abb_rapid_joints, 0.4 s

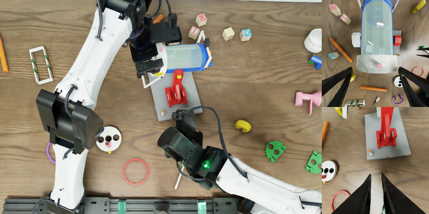R joints 56 75 33 -16 22 44, 222 -39 79, 59 18 -79, 15 -98 -12, 21. L joints -22 127 132 -84 15 53, 413 35 196, 7 -30 -95, -97 -23 0, 100. Camera 40 33 856, 32 -3 -95, 0 -100 4
T_ROB_R: MoveAbsJ [55.8,75.1,33.4,-16.2,22.2,43.7], vmax, fine, tool0;
T_ROB_R: g_MoveTo 21.2;
T_ROB_L: MoveAbsJ [-22.3,127.1,132.2,-84.4,15.0,53.3], vmax, fine, tool0;
T_ROB_L: g_MoveTo 99.9;

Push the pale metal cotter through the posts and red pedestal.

T_ROB_R: MoveAbsJ [65.1,78.5,50.2,-57.4,4.0,83.3], vmax, fine, tool0;
T_ROB_R: g_MoveTo 20.7;
T_ROB_L: g_MoveTo 101.0;
